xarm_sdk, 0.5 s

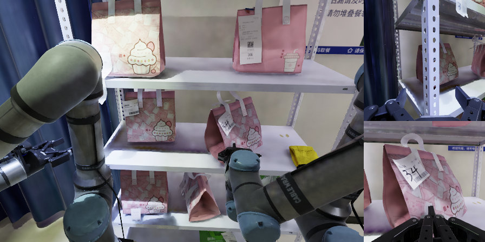R 377 -84 482, 100 -1 0, -1 -100 0, 0. L 250 534 517, 91 -42 0, -42 -91 0, 88. Camera -349 10 966, 87 14 -47, 16 -99 0
right.set_servo_cartesian([377.2, -84.1, 481.7, 47.1, -89.8, 132.6])
right.set_gripper_position(2)
left.set_servo_cartesian([249.7, 534.0, 516.7, 90.8, -89.9, 64.1])
left.set_gripper_position(850)

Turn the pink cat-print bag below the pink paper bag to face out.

right.set_servo_cartesian([392.2, -50.2, 481.7, -16.3, -89.9, 195.8])
right.set_gripper_position(0)
left.set_servo_cartesian([249.7, 534.0, 516.8, 124.1, -90.0, 30.7])
